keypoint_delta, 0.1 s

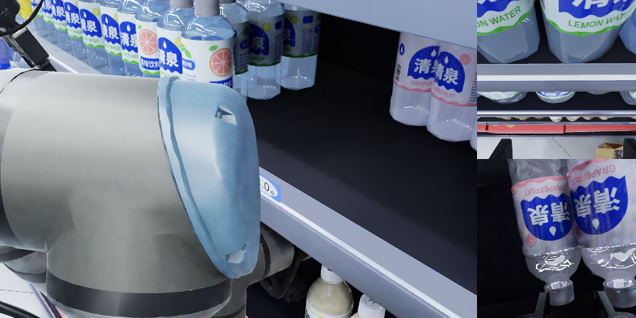R 188 421 637, 80 8 60, -59 -14 80, 38. L -348 297 885, 36 89 29, 62 0 -79, 88. Camera 595, 0 47 88, 100 0 0

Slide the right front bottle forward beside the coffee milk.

R524499503498503507488499510
